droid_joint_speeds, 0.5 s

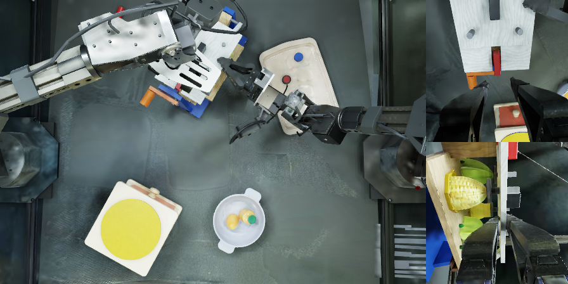R joints -19 17 48 15 -67 -95, 203 -27 139, 53 85 -1, 2 1 100, 6. L joints 21 18 -20 0 92 -39, 152 59 204, 0 1 -100, -51 -86 -1, 26. Camera -7 -7 856, 6 0 -100, 0 -100 0

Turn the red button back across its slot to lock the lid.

[0.00, -0.01, 0.00, 0.00, 0.00, -0.02, 1.00, 0.01, 0.01, 0.00, 0.00, -0.01, -0.01, 0.60]
